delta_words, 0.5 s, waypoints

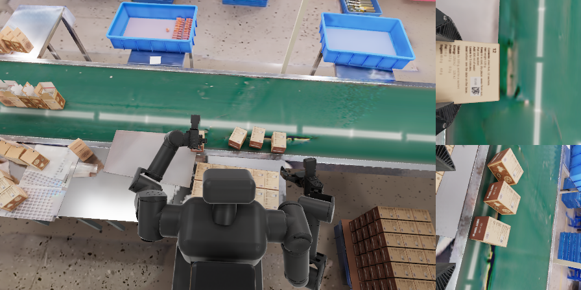R 381 1135 537, -17 58 80, 98 0 20, 108. L -99 1268 743, 2 88 47, 100 0 -4, 69. Camera 1343, 1 87 49, 100 -1 0

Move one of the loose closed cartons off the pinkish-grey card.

L right 50 away 30 cw 5 close 11
